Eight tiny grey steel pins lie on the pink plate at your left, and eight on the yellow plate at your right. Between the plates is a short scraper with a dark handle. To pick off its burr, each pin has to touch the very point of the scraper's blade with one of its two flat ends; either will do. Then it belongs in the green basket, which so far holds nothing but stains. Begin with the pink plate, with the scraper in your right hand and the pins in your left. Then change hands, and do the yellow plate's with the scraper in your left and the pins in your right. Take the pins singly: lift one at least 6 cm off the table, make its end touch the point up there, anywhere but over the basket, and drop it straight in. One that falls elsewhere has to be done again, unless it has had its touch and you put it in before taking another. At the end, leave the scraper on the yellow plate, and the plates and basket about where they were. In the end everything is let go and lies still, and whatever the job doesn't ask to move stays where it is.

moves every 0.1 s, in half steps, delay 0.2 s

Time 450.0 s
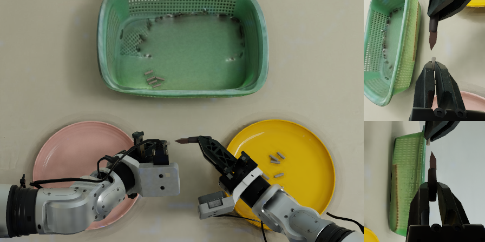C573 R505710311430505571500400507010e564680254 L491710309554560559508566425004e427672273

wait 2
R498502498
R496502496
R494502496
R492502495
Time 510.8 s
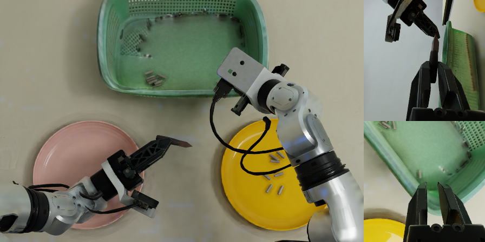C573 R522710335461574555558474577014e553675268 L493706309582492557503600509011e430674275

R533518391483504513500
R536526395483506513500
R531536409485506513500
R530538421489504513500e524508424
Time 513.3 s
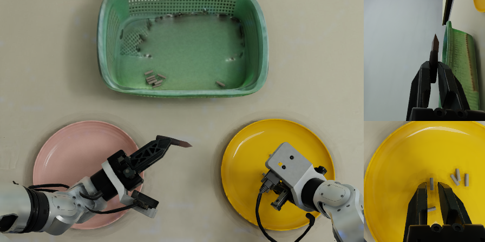C573 R536728299452578540566502575014e569681240 L493706309582492557503600509011e430674275

R500514502
R500514500
R500514498
R500510498
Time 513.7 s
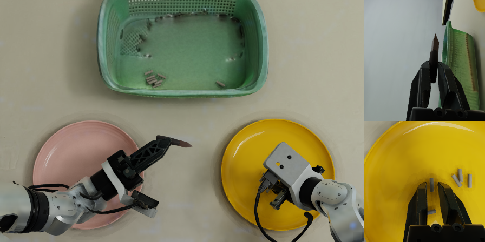C573 R536731299452579539565502576014e568682240 L493706309582492557503600509011e430674275

R500506500
R500504498498502500486
R500504496498502500486
R500504496498500500495
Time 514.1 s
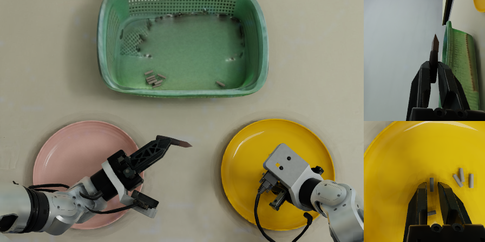C573 R536732299452578540565501576009e568683240 L493706309582492557503600509011e430674275

R500504496
R500506494
R500504496
R500504496
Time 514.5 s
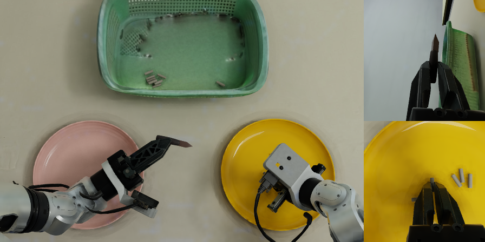C573 R536732299453578540565500576004e568683240 L493706309582492557503600509011e430674275

R500504496
R500504496
R500504496
R500504496
R500496498
R498486500
R496476500
R494464504504498498497
R467442517523486490497
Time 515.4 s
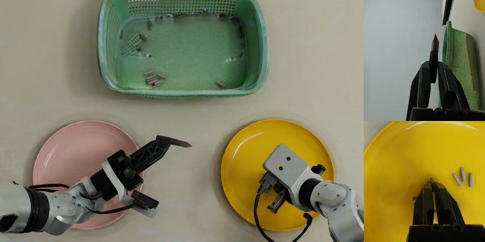C573 R536732298453580538565502576004e568682240 L493706309582492557503600509011e430674275

R444424527541476483497
R422416528552466478497
R418416527556464473497
R416422525554464474497
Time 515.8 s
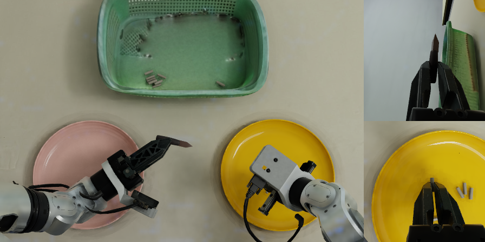C573 R529724299453578541557491582004e569680242 L493706309582492557503600509011e430674275

R413430521550466474497
R422442522544472476497
R427452520538476479497
R449470516525488488497
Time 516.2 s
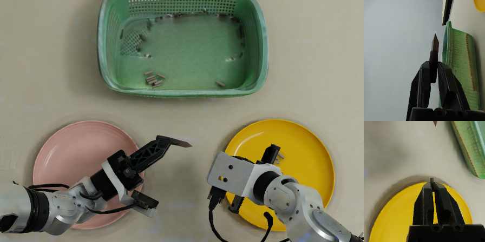C573 R514712302454571553535459584004e567680248 L493706309582492557503600509011e430674275

R467482515513496493497
R487490511508500497497
R493488513508500499497
R499488512508500499497
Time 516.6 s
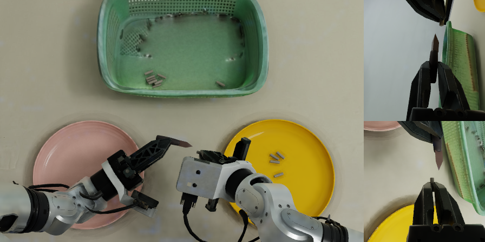C573 R506709304454568557525448582004e562681256 L493706309582492557503600509011e430674275

R499486510508500501497
R497484510508500501497
R497482510508500501497
R497484508508500501497
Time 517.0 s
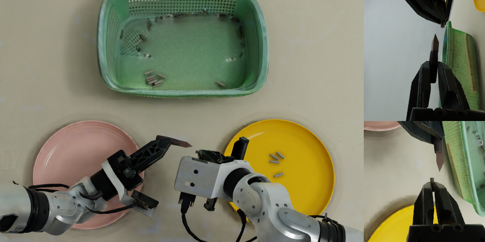C573 R506710304455569557525448582004e562681257 L493706309582492557503600509011e430674275

R498490506
R498494504
hold
hold
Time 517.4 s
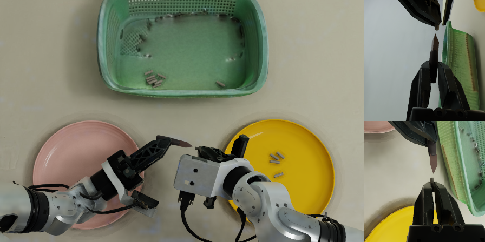C573 R505708305455567559525446580004e562681257 L493706309582492557503600509011e430674275

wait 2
L502500500
L504500500
L506500500
L504500500
L504500500
L506500500
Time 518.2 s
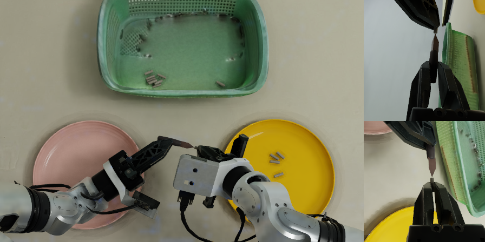C573 R505708305455566560525445580004e562681257 L494706309582492556503600509011e430674275

L504500500
hold
hold
hold
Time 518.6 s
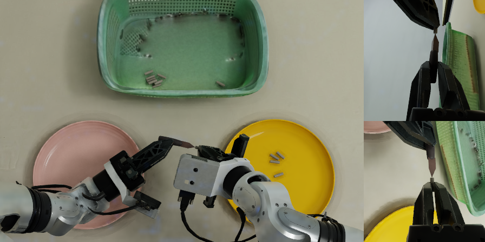C573 R505708305455567560526445580004e562681257 L494706309582492557502599510011e431674275

R506498498 L498498500
R514500495 L492498503
R525498516 L492500503
R531498538 L492500503
R536496569496502500497 L496500502
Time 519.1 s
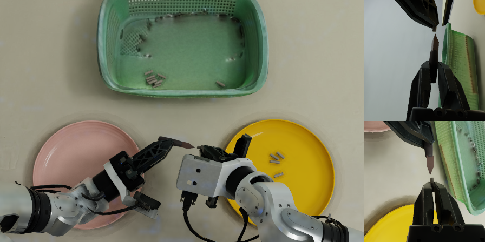C573 R507707305455566560525445580004e563680256 L494706309582493557503600509011e430674275

R535496586494504502497 L496500502
R532506600489512507497 L496500502
R528514606483520511497
R527522610473530516497
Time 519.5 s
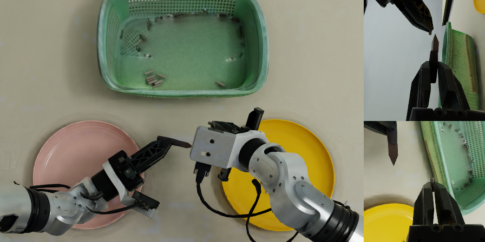C573 R511705317454566560527446580004e561678259 L493706309582492557503600509011e430674275

R529528610467538519497
R525528590469538518497
R528528570473534516497
R525518538485520507514
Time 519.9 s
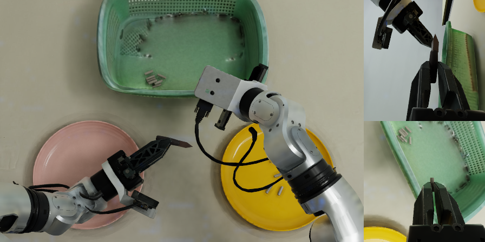C573 R512708336456569557544461581004e551677269 L493706309582493557503600509011e430674275

R517508517492510503511
R512500503498504500508
R502496500
R498494500
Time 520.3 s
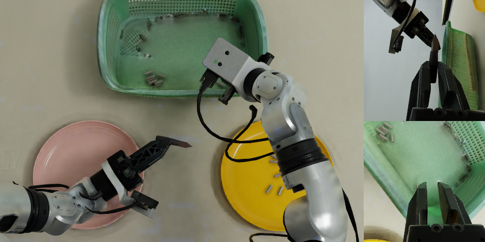C573 R515711343459572556555471578013e543676274 L493706309582493557503600509011e430674275

R500494500
hold
hold
hold
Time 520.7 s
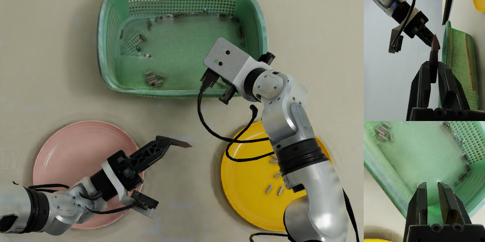C573 R516711343459572556555471578014e543675274 L493706309582493557503600509011e430674275

hold
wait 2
R508498479498486494500
R519494456495472488500
R532492423492450481500
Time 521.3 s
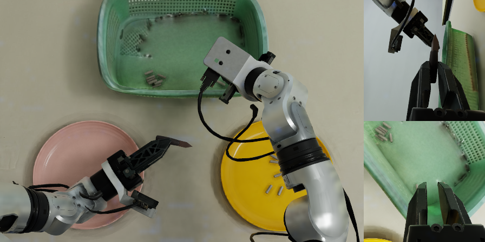C573 R516710343459572555555471578014e545675274 L493706309582493557503600509011e430674275

R534496399490432475500
R540504393488422469500
R528514393486416469500
R534526403486418469500
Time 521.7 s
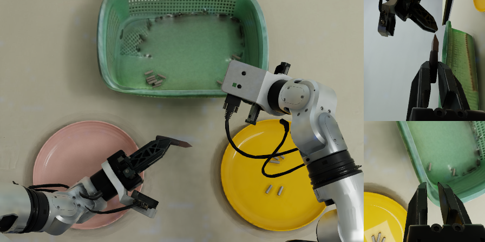C573 R523708330454580539527470592014e554672269 L493706309582493557503600509011e430674275

R537530411488420469500
R538538417488420469500
R542542418488422469500
R540548425486426471500
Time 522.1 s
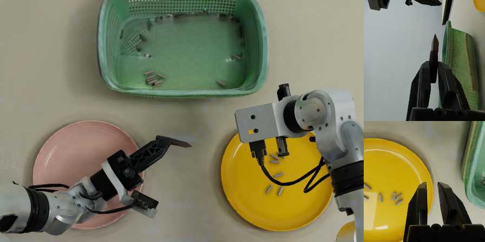C573 R529711314458590510475478594014e558670266 L493706309582493557503600509011e430674275

R538552429488432473500
R533556439488440477500
R530558445490446479500e494502504
R523552462493462485500e493498509
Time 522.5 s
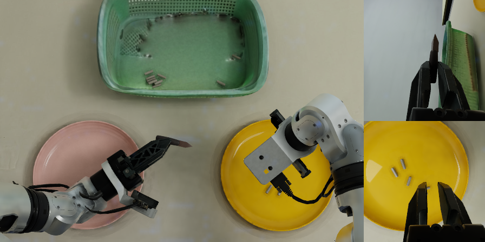C573 R535718302474596488434491575014e558671266 L493706309582493557503600509011e430674275

R520548472493474487500
R511534483493488492500
R505518492498496496500
R506508494
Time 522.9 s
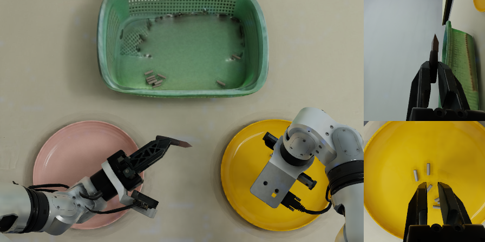C573 R539725296487597480418501558014e557671266 L493706309582493557503600509011e430674275

R504506496
R504506496
R506506496
R504506498
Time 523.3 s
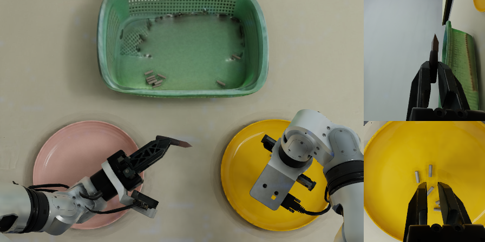C573 R539726295488597480418501557014e557672267 L493706309582493557503600509011e430674275

R502504500
hold
hold
hold
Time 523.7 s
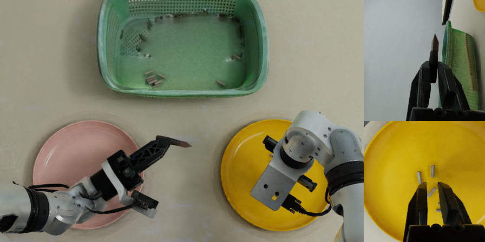C573 R539727295488597480418502557014e557672266 L493706309582493557503600509011e430674275

R494508494498500498500
R491514491496500496500
R489516489496502494500
R491510493
R496512496
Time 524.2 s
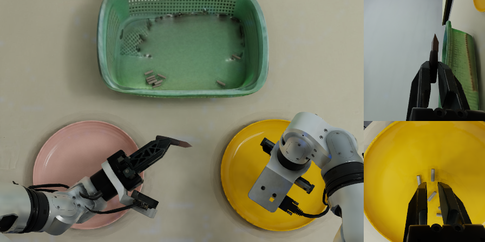C573 R539728294489597478418504557014e556673266 L493706309582493557503600509011e430674275

R500514500e493492509
R502514502e493492509
R502514498
R500514496
